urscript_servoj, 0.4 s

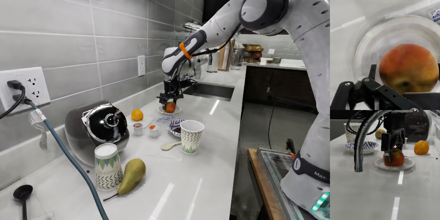R joints -39 37 5 -94 -5 131 -2, 563 -395 23, 0 0 -100, 49 87 0, 88. Camera 359 491 401, 23 -89 -40, -96 -27 3
servoj([-0.6892, 0.6486, 0.0881, -1.6352, -0.0865, 2.2891, -0.0297])
rq_move(0)

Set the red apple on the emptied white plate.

servoj([-0.6906, 0.5910, 0.0926, -1.6333, -0.0800, 2.2295, -0.0323])
